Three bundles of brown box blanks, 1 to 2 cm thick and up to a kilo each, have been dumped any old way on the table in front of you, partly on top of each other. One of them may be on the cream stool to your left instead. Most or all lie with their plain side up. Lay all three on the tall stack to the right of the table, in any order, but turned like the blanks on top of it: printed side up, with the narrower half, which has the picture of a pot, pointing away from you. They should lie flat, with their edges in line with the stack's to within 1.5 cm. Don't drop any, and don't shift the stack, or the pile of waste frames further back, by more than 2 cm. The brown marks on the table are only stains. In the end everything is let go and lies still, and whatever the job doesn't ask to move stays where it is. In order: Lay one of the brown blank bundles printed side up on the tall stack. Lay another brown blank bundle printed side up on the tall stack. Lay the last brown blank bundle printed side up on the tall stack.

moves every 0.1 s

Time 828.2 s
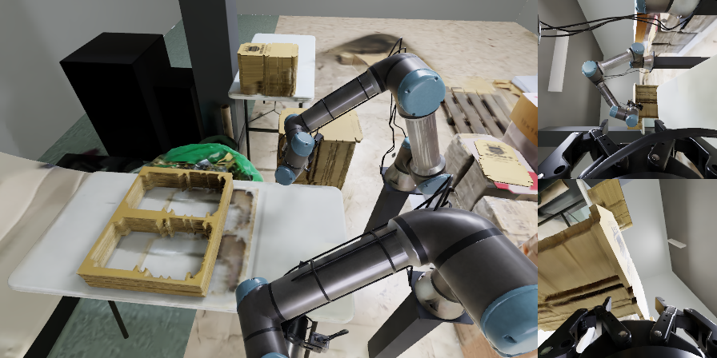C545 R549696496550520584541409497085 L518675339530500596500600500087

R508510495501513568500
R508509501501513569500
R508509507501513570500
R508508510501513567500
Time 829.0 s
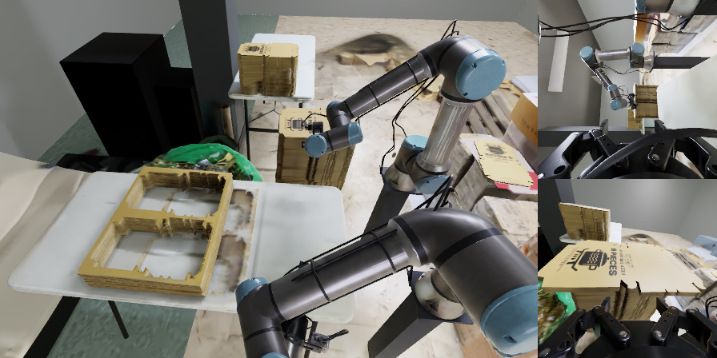C545 R552700498522559577598488481088 L518675339530500596500600500087

R502501504500503517500
R501500502500502509500
R501500501500501505500
hold
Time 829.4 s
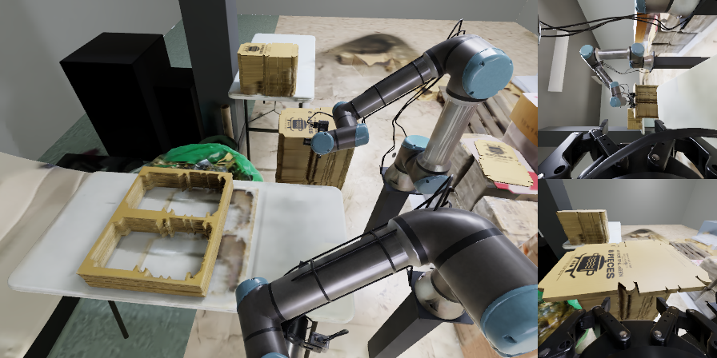C545 R553700499517561577598498479088 L518675339530500596500600500087

hold
hold
hold
hold
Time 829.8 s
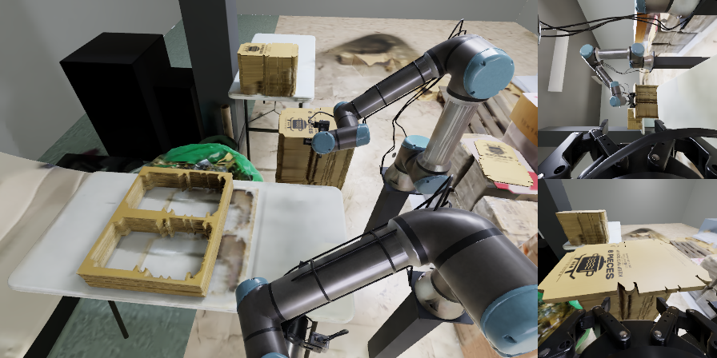C545 R553700499516562577598500479088 L518675339530500596500600500087

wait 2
R499500503
R499500505
R499500511
R499500516500501499500
R500500522
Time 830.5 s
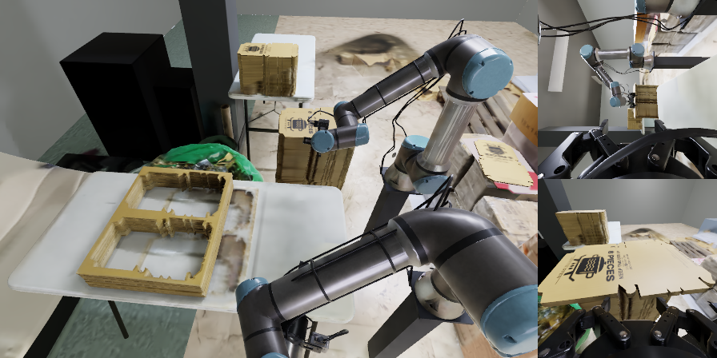C545 R553700501517562577598500479088 L518675339530500596500600500087

R501500526
R502500529
R503500531500499500500
R503500532
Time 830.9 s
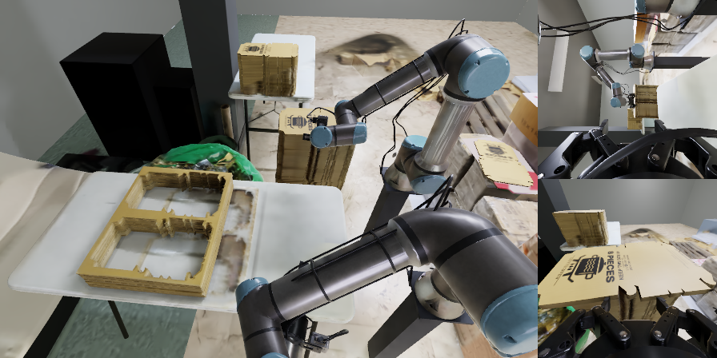C545 R553700508517562577598499478088 L518675339530500596500600500087

R503500532
R503499530
R503499528
R503499521501499500500
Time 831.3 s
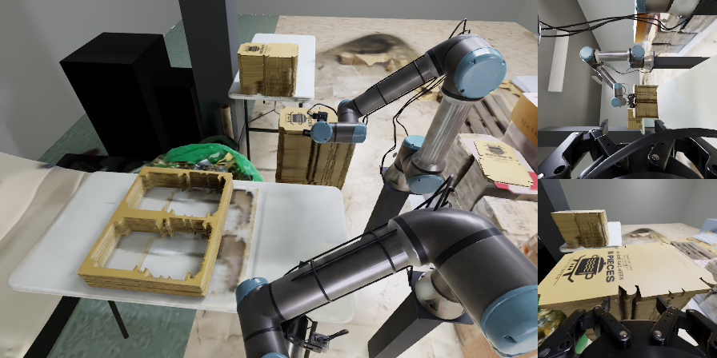C545 R554700515517562577598499479088 L518675339530500596500600500087

R502498515
R501492503
R500485493
R499468485499499500500
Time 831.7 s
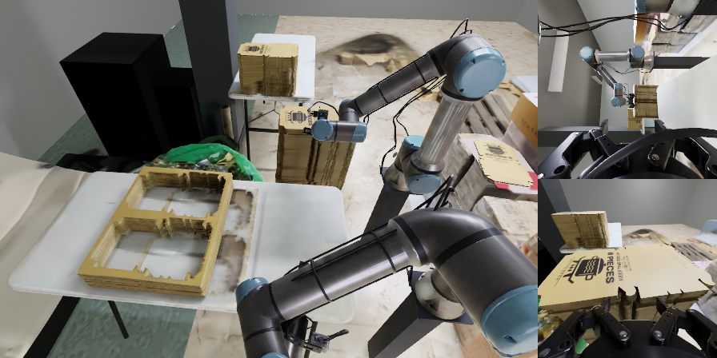C545 R554698517516561577598499480088 L518675339530500596500600500087

R498452479
R498436481494499501500
R499424483490500502500
R500420487482500504500
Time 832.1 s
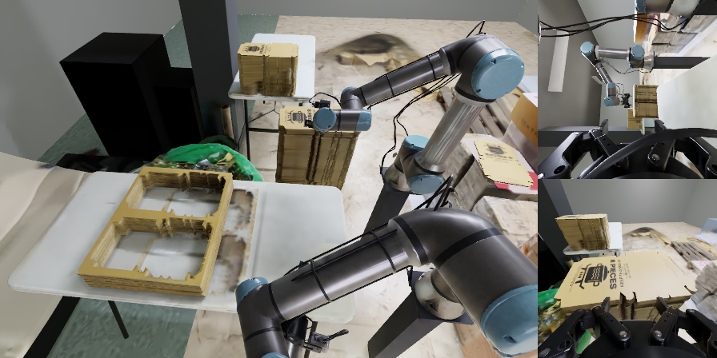C545 R554685513516565575598499480088 L518675339530500596500600500087

R500419489475500505500
R501426492472500506500
R501432493471500506500
R500445494475500505500
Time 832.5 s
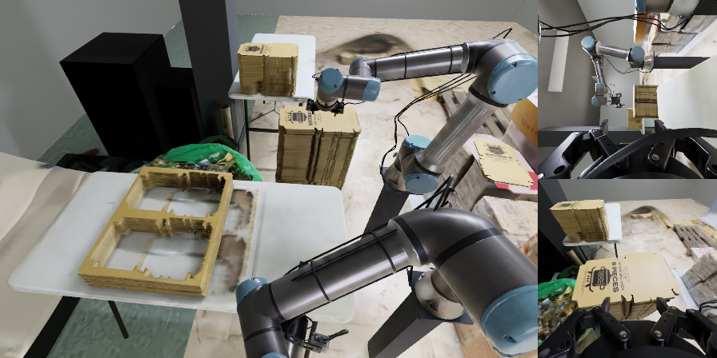C545 R554667511513580559598499480088 L518675339530500596500600500087

R500456495479499504500
R500471497486499503500
R500482498491499502500
R500490499495500501500
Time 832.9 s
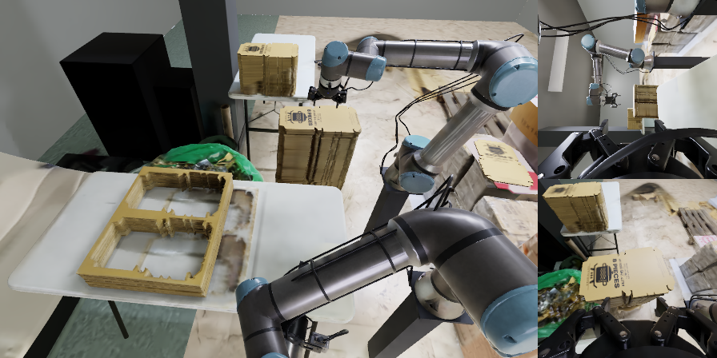C545 R554659510510588547598499480088 L518675339530500596500600500087

R500495499
R500497500
hold
hold
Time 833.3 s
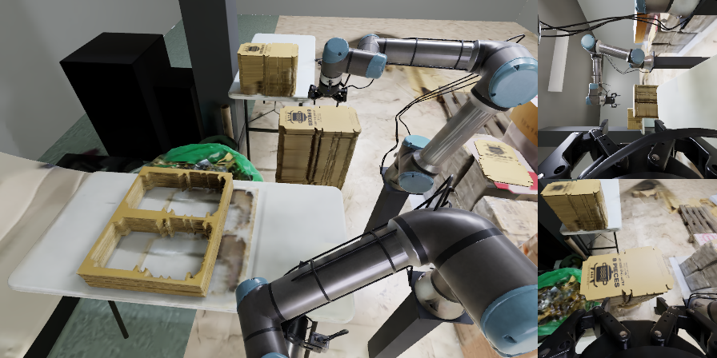C545 R554658510510589545598499480088 L518675339530500596500600500087

hold
hold
hold
hold
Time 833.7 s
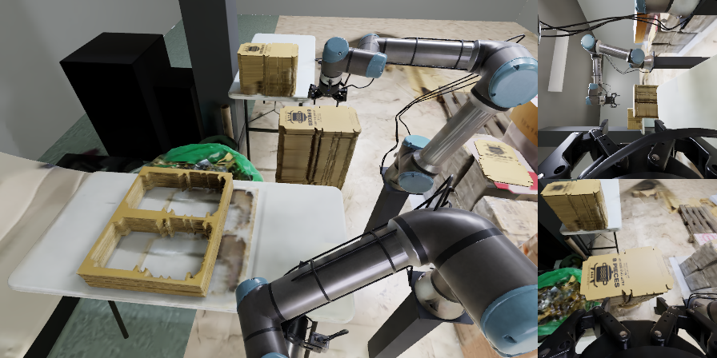C545 R554658510510589545598499480088 L518675339530500596500600500087

hold
hold
hold
hold
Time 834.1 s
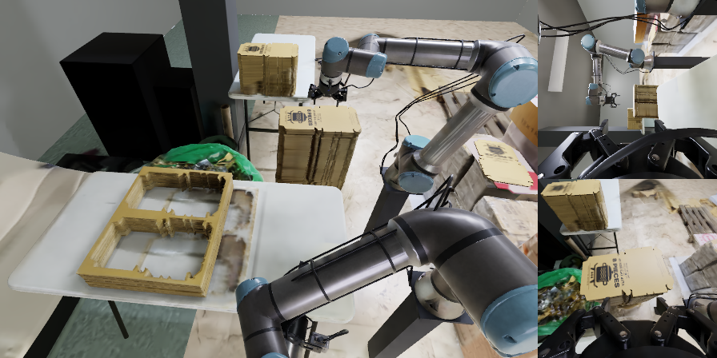C545 R554658510510588546598499480088 L518675339530500596500600500087

hold
hold
hold
hold
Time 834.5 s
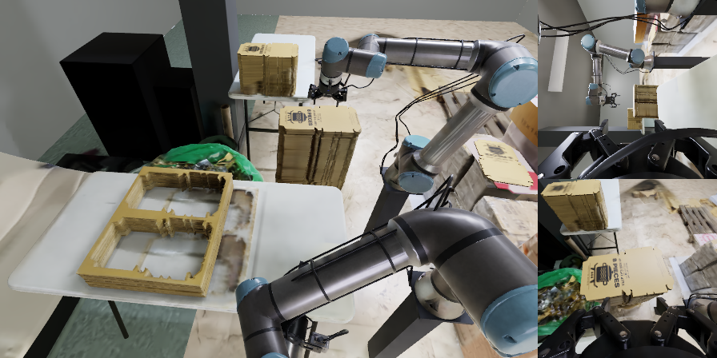C545 R554658510510588546598499480088 L518675339530500596500600500087

done
